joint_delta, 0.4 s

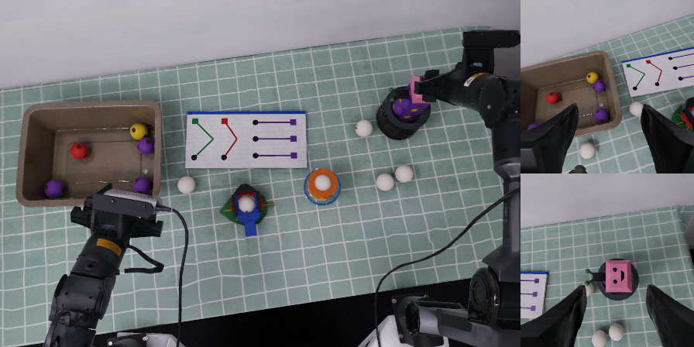R joints -11 92 -88 5 59 -6, 416 -366 264, 50 -3 -86, -11 -99 -2, 55. L joints -17 58 -42 7 29 -2, 294 215 245, 74 -15 -65, -30 -95 -13, 65. Camera 123 6 1002, 22 -3 -97, -14 -99 0

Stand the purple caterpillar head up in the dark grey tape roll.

R500499500497500501501 L497461512454576518501
